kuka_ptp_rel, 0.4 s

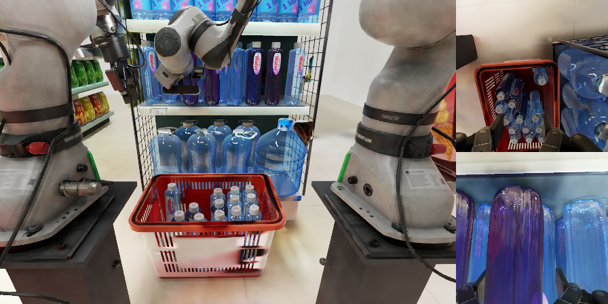R joints 28 29 26 -116 -114 120 -43, 554 134 639, 94 0 -34, 0 100 0, 79. L joints 4 -25 -7 -166 -23 138 -70, 326 283 598, -2 -20 -98, 100 -8 0, 51. Camera -424 -3 735, 92 -2 -39, -2 -100 1

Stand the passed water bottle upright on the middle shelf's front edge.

R: PTP_REL {A1 -0.40, A2 -0.98, A3 0.72, A4 -1.57, A5 0.10, A6 -0.43, A7 0.61}
L: GRIP(88.9)
